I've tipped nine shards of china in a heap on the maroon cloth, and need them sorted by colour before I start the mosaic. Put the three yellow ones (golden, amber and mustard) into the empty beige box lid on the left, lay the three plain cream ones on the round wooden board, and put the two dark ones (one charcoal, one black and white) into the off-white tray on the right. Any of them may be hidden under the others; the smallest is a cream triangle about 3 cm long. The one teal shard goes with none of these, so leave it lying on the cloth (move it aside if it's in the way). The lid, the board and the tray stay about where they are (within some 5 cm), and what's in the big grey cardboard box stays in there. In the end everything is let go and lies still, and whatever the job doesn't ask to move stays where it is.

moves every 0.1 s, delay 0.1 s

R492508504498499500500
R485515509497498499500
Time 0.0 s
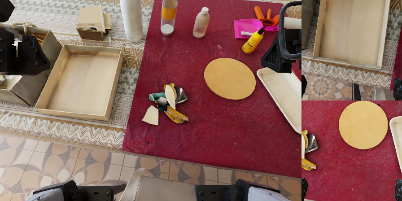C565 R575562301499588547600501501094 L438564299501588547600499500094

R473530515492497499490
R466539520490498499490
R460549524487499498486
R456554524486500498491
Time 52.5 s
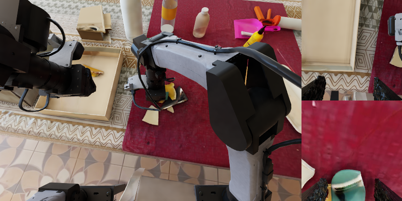C565 R508634317499600499495501600051 L459592301516592534599484496053

R501499499499500499494
R501500499499500499494
R501499499500500500494
R501499500500500500494
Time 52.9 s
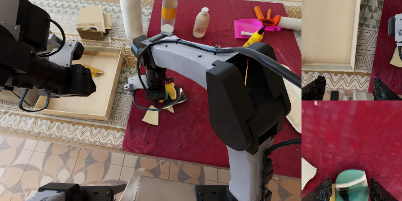C565 R508634317500600498495502600042 L459592301517592534599484496053

R501500500500500500494
R500499500500500500494
R500499500500500500494
R501499500500500500494
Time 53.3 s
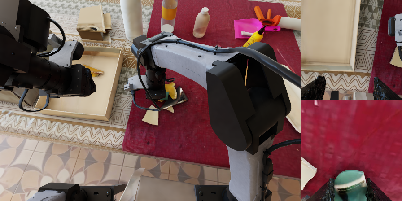C565 R508634317500600498495502600034 L459592301516592534599484496053

R500499500500500500494
R500499500500500500495
R500499500500500500495
R500499500500500500507
hold
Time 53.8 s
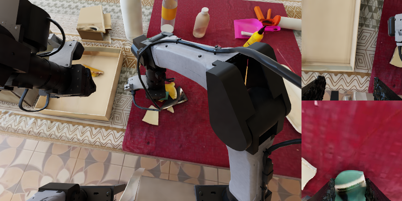C565 R508634317500600498495502600033 L459592301516592534599484496053

hold
hold
R502488498498500499500
R504477495497500498500
R506466501497501498500
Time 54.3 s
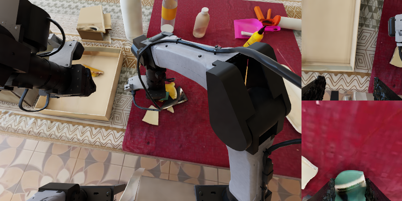C565 R509633316500600497495503600033 L459592301516592534599484496053

R506459509498502499500
R515458525499507499500
R524463536498512499500
R536481551496515498500
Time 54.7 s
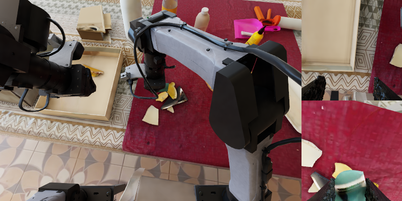C565 R508620322499600498497502600033 L459592301516592534599484496053

R541494558495517497500
R534513551496513498500
R525527538497509498500
R514523523500505500500
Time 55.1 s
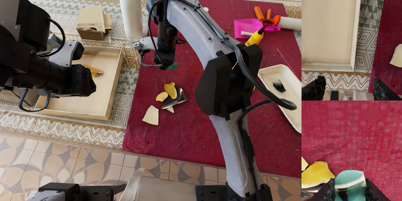C565 R518620344499600500514500599033 L459592301516592534599484496053

R502512523506502503500
R499506516507501503500
R499507514507501503500
R499502510506500503500
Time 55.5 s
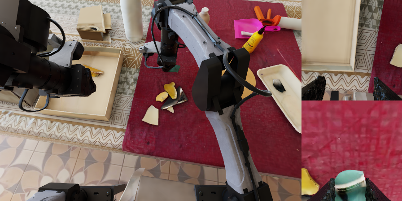C565 R520629346501600496517503599033 L459592301516592534599484496053

R499491512508500503500
R497491513507500503500
R496500509504500502500
R496500510504500502500
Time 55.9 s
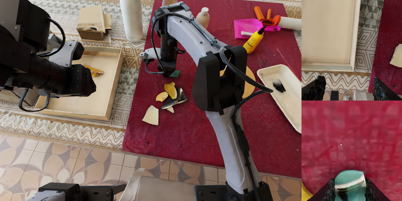C565 R521634345502600494517506598033 L459592301516592534599484496053

R496499510504500502500
R496499510505500502500
R496499510505500502500
R496499510504500502500
R496499510504500502500
R496499510504500502500
R496499510504500502500
R496499510505499502500
R497500509504500502500
R498500506503500501500
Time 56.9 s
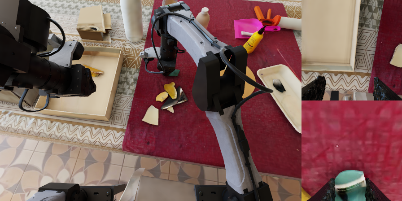C565 R520634347501600496517503599033 L459592301516592534599484496053

R499500503
hold
hold
hold
R500500499500500500516
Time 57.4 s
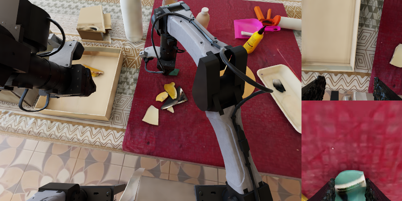C565 R520634348501600497517502599033 L459592301516592534599484496053

R501500497499500500516
R503486493497508499510
R504472490496517498500
R503450491500527501500
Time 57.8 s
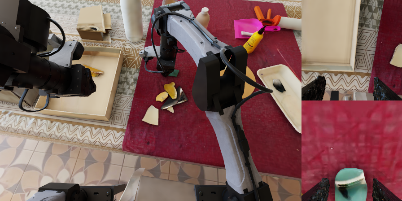C565 R520632348500600498520501598048 L459592301516592534599484496053

R504439488503534502500
R503451477499541502500
R499454474499546502500
R488454468502549504509
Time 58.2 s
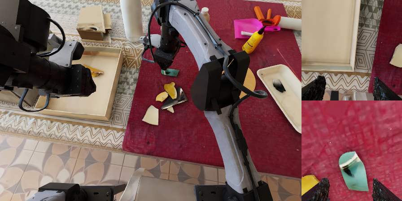C565 R519623347499600500550500587048 L459592301516592534599484496053

R479458464505550506509
R475466457506551506511
R472470459509552507506
R474476457508553507509
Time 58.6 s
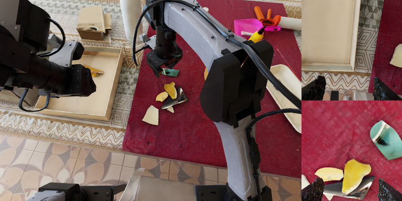C565 R515616332501600497583501556061 L459592301516592534599484496053

R476479455506554507506
R477484455506555507509
R477487455505555507507
R479492458505542507500
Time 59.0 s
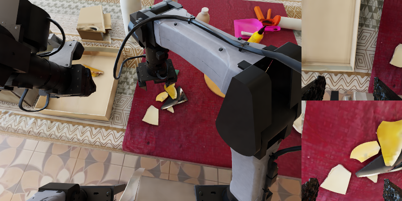C565 R508615314501600499599499511072 L459592301516592534599484496053

R480497461504529507500
R486498470504518506500
R490498477503511505500
R495500489502507503500
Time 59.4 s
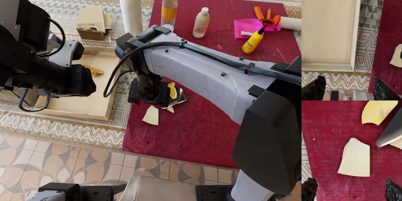C565 R503618301501600498599499484074 L459592301516592534599484496053

R499504496500505501500
R500500499501503501500
hold
R502499498
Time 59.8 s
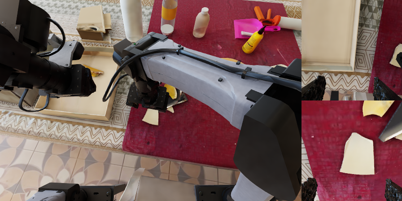C565 R502620299500600499598499480074 L459592301516592534599484496053

R502499498
R502499498
R502499498
R502499498
R502499498
R502499498
R502499498
R502499498
R501497499
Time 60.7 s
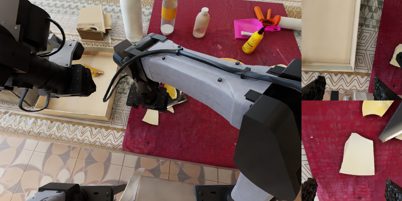C565 R502620299501600498598499479074 L459592301516592534599484496053

R500496499
R500496500
R500496500
R500495500
R500495500
R500495500
R500495500
R500495500
R500495500
R500495500
R500495500
R500495500
R500495500
R500506504502500502500
R500517508503501503500
R501525508502501502500
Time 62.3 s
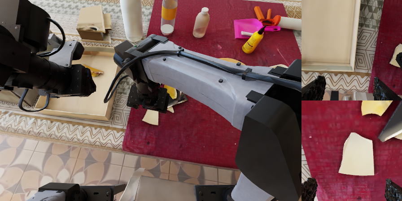C565 R502621299500600499598500479074 L459592301516592534599484496053

R501527508
R501525506
R503526504500501501500
R502522503
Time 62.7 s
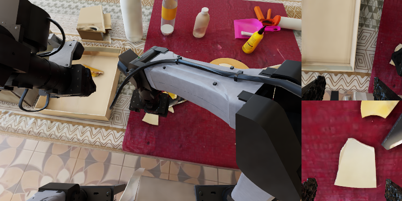C565 R503628298499600500598501479074 L459592301516592534599484496053

R501518503499500500500
R501517501
R502518498498499499500
R503517498497499498500
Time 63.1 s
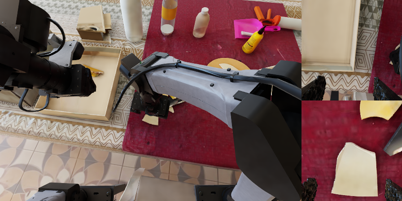C565 R504631298499600501598502478074 L459592301516592534599484496053

R501513500497499498500
R501511501
R501511501
R501511501
R501511501
R501511501
R500511501
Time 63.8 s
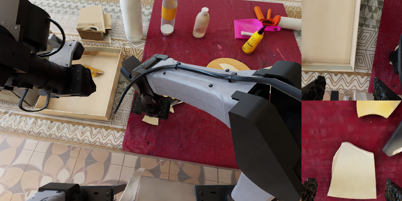C565 R504632298499600500598501478074 L459592301516592534599484496053

R500508501
R499503502
R498501503
R499501503
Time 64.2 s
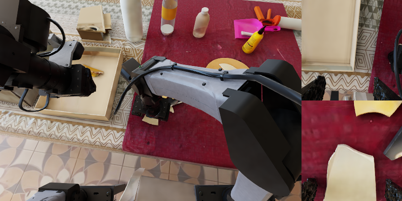C565 R504634297501600498598499479074 L459592301516592534599484496053

R499501503
R499501503
R498501503
R498501503
R498501503
R499501503
R499501503
R499501502
R499501502
R499501502
R499501502
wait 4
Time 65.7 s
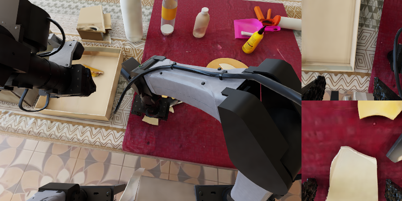C565 R504634298500600498598499479074 L459592301516592534599484496053

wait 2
R501500500500500500495
R501500500500500500495
R501500500500500500494
R502500499500500500494
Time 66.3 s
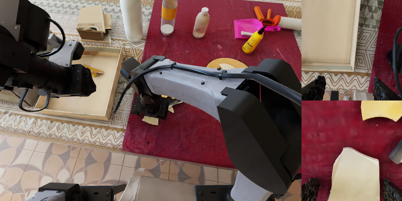C565 R504634298499600499598500479069 L459592301516592534599484496053

R502500499500500499494
R503500499500501499494
R503500498500500499494
R503500498500500499494
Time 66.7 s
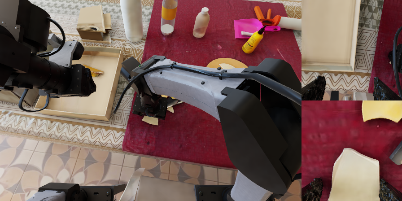C565 R503634298499600499598501479061 L459592301516592534599484496053

R503500498500500499494
R503500498500500499494
R503500498500500499494
R503500498500500499494
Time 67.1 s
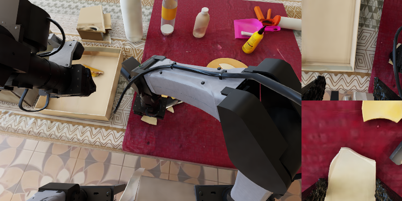C565 R503634298499600499598501479053 L459592301516592534599484496053

R503500498500500499494
R503500498500500499495
R502500498500500499507
R503500498
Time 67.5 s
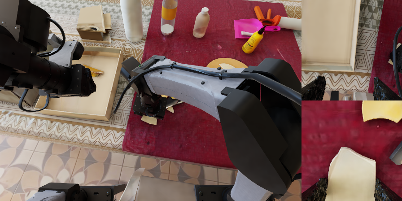C565 R503634298499600499598501479052 L459592301516592534599484496053

R503500498
R502500498
R502500498
R502500498
R502500498
R502500498
R503500499
R503500499
R502500499
R502500498
R502500498
R503500499
R503500499
R503500499
R502500498
R502500498
R502500498
R503500499
R503500499
R504488497499500498500
R505476495498500498500
R509459499499501499500
R511442505501502500500
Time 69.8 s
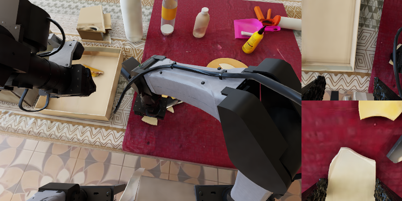C565 R505634297501600497598498479052 L459592301516592534599484496053

R527439511502503502500
R545444511502504502500
R566456512501505501500
R575465515500504500500
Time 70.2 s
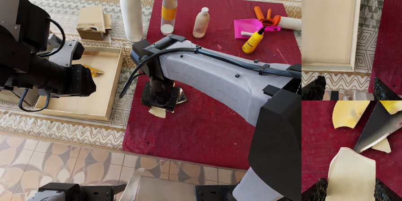C565 R514621302500600498596499474052 L459592301516592534599484496053

R579475517500502500500
R578481520500501500500
R577489523499500500500
R575495526498499500500
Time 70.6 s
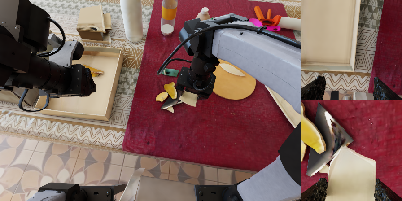C565 R540616310500600497593499463052 L459592301516592534599484496053

R574495528499498501500
R573496531499498501500
R573497531500498501500
R572497533501498501500
